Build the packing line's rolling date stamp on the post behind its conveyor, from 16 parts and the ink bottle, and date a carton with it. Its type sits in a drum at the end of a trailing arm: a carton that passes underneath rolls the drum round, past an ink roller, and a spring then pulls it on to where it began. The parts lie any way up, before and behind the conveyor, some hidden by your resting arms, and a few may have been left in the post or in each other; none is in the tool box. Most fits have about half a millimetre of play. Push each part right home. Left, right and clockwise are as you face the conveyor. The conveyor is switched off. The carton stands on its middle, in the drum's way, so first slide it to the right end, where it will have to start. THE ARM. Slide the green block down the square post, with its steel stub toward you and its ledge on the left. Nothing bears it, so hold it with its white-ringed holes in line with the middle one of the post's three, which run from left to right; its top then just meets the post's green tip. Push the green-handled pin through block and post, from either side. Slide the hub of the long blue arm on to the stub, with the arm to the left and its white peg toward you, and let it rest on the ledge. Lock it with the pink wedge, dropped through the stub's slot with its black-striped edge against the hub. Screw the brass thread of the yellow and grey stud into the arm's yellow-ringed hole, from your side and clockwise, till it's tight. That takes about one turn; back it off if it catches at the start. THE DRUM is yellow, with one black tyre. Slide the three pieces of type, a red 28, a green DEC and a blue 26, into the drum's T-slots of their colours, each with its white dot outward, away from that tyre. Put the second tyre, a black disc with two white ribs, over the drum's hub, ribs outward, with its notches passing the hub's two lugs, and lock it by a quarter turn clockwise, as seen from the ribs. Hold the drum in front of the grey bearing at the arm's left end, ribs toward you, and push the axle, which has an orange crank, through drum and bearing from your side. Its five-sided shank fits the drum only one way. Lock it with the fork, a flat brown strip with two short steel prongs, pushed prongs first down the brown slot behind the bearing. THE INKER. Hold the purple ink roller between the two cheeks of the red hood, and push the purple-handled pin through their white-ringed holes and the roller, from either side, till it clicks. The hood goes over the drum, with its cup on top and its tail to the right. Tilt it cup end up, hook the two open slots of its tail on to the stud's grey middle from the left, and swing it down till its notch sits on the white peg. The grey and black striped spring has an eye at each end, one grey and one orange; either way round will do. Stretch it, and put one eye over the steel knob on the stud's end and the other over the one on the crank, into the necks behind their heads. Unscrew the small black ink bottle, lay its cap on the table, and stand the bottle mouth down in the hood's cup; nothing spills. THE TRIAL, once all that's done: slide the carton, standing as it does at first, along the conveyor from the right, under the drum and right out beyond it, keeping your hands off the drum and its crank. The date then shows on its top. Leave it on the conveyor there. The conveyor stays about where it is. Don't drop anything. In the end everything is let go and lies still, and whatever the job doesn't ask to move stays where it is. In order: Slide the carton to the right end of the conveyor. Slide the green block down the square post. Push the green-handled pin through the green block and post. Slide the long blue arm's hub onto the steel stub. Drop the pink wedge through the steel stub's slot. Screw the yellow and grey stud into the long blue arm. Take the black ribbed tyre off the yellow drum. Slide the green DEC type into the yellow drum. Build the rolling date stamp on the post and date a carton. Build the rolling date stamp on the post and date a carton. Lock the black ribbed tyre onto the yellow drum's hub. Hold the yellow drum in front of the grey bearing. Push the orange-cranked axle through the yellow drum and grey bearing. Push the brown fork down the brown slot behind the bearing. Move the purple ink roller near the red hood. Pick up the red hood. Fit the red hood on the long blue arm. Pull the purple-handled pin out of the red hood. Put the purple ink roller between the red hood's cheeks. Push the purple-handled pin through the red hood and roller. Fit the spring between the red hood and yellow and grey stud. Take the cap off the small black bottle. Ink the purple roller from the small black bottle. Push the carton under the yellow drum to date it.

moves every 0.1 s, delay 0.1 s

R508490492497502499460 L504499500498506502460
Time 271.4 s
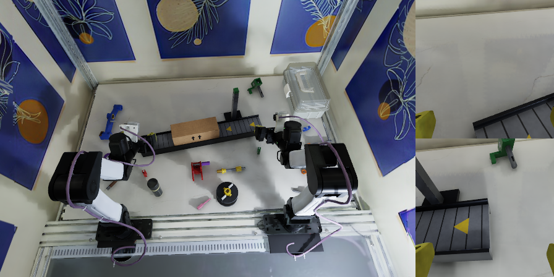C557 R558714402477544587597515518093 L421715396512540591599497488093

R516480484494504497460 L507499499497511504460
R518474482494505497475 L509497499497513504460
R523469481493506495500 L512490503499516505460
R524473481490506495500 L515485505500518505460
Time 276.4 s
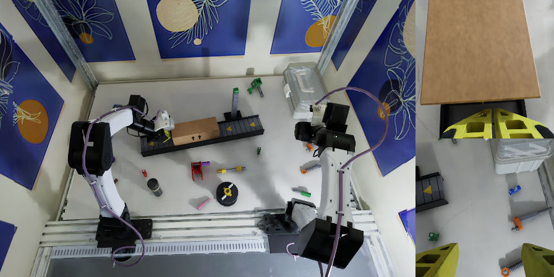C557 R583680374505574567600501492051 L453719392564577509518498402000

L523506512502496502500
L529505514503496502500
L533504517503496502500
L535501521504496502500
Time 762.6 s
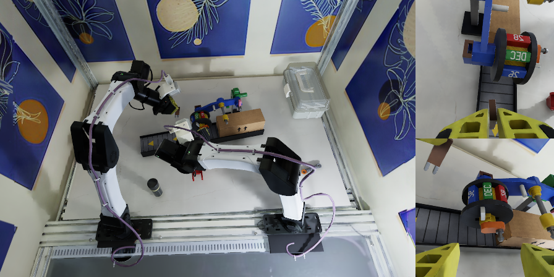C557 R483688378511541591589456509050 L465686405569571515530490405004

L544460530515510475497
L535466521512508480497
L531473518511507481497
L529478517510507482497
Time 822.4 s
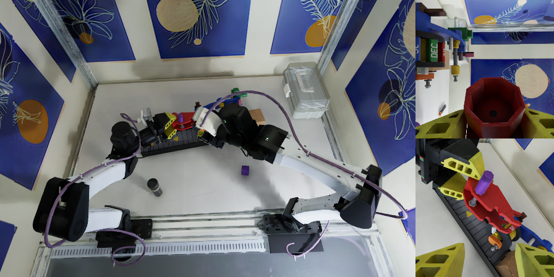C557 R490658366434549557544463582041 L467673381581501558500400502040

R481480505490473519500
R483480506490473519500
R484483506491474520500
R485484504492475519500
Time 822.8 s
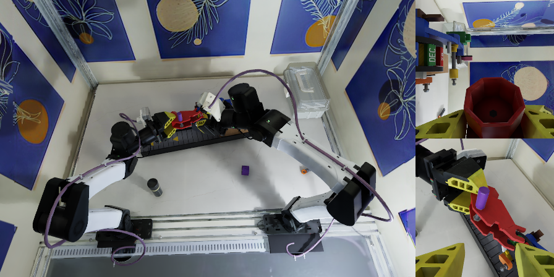C557 R488656372420546538534482592041 L467673382580500559499400501040

R486486499495479517500
R489487496496482515500
R491488496498486513500
R493491498498488512500
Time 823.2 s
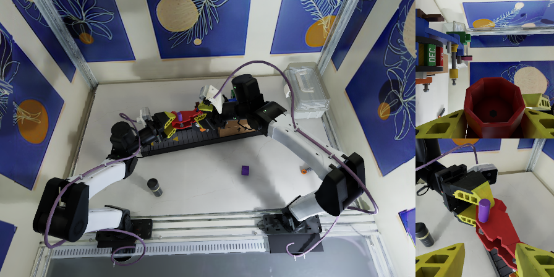C557 R485656374410538522521494598041 L467673382580500559499400501040

R495496501497489510500
R496500502496490509500
R497502502496490508500
R497500499497492507500
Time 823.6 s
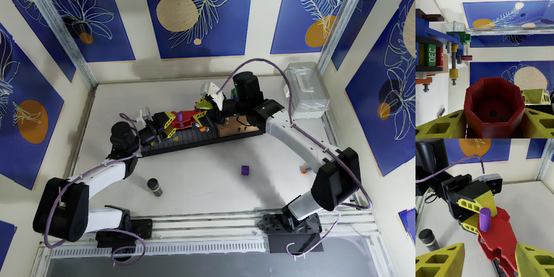C557 R484655376406532514514498599040 L467673382580500559499400501040

R498499497498494505500
R499498496499495504500
R500499496499496503500
R501500497499497503500
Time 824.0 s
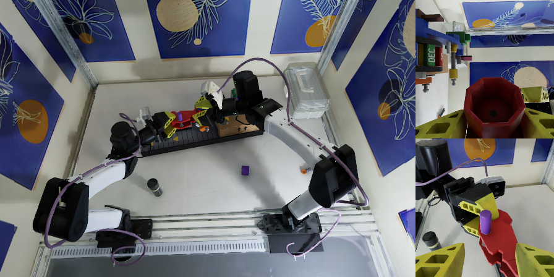C557 R483655376405529510511500599040 L467672382580500559499400501040

R501500498500497503500
R501501498500498502500
R501504498
R501505498
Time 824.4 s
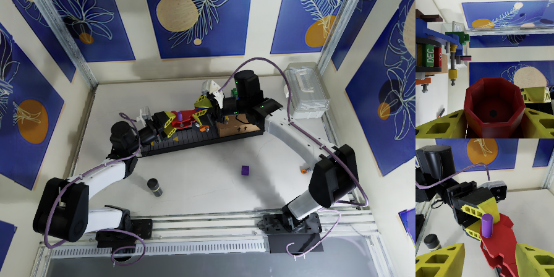C557 R483654376404527509509500600040 L467672382580500559499400501040

R501504499
hold
hold
hold
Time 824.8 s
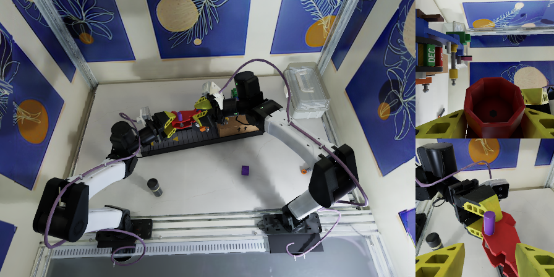C557 R483655375404527508508501600040 L467672382580500559499400501040

hold
R490503500
R481505500
R478506501499501499500
R476508502
R479505504
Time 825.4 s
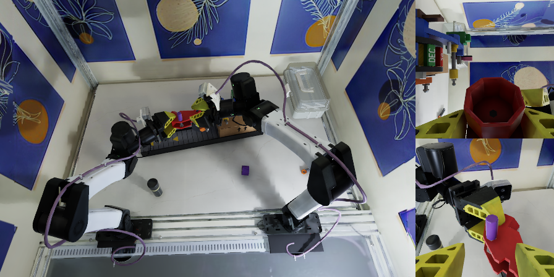C557 R480657375404527506507502600040 L467673382580500560499400501040

R481500505502503499500
R483496506503503500500
R487493505503503501500
R487491506504502501500
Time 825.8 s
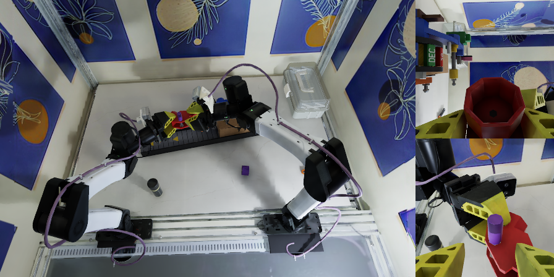C557 R476661375404529506508505600040 L466673382580500560499400501040

R487490506504502501500
R484492505504502501500
R483492504503502501500
R486491504503502501500
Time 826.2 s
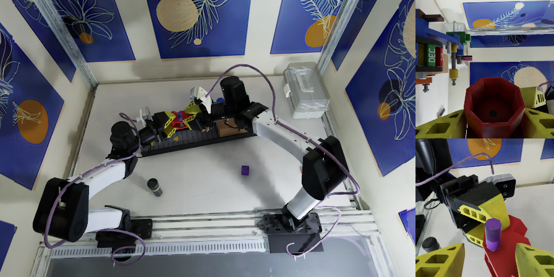C557 R474661375405529506508504600040 L466673382580500560499400501040

R489489505504502501500
R492488505504502501500
R492488504504502501500
R492489503504502501500
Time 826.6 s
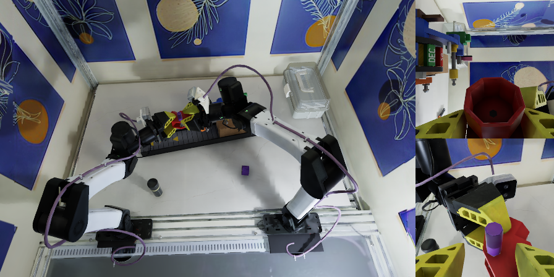C557 R473662375405529506508505600040 L466673382580500560499400501040

R492490503504501501500
R494491503503501501500
R497495503
R499499502
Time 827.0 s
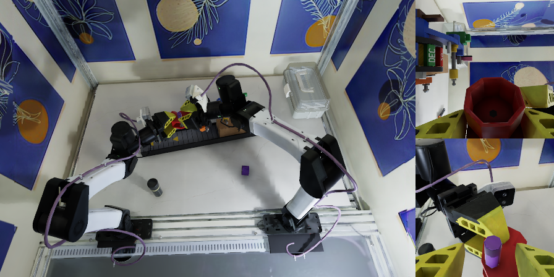C557 R471659376404528508509502600040 L466673382580500560499400501040

hold
hold
hold
hold
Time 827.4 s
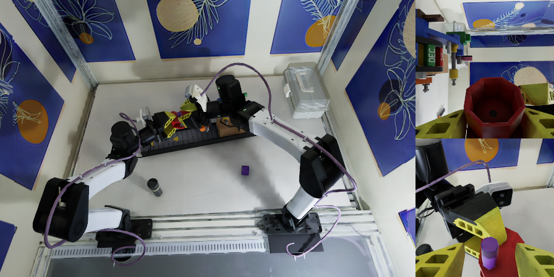C557 R471659377404528509510501600040 L466672382580500560499400501040

hold
R500499499500500500466
R500499499500500500466
R500499499500500500483
R500499499500500500493
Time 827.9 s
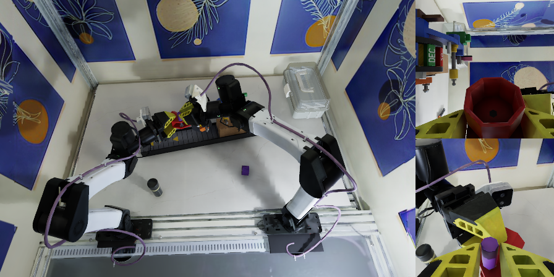C557 R471659377404528509510501600014 L466672382580500560499400501040

R500499500500500500493
R500499499500500500493
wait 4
R500494500500500500506
R500489499
R500485499
R501484499
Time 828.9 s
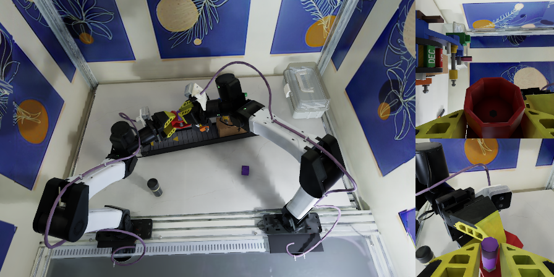C557 R470657377404527509510501599014 L466672382580500560499400501040

R501485498
R501486498
R502486498 L501502499
R502488498
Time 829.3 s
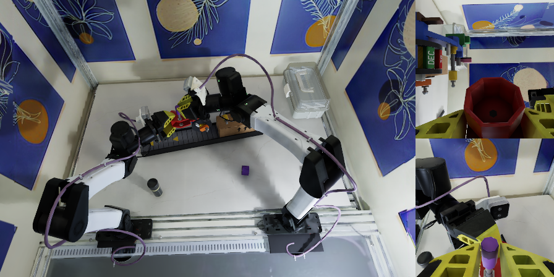C557 R470650377404526510510499599014 L466672382580500560499400501040

R501489498497499499500
R501492498497499498500
R501500498496499497500
R501507498495499497500
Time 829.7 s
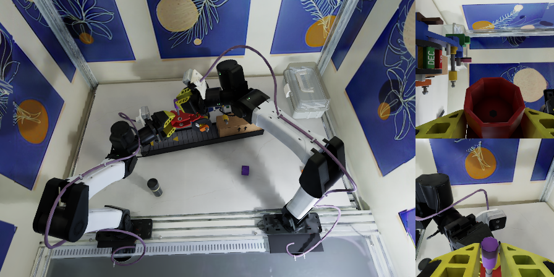C557 R470642377404524511510497599015 L466672382580500560499400501040

R501513498495499496500
R501514498495499496500
R501513499495499497500
R501511499496499497500
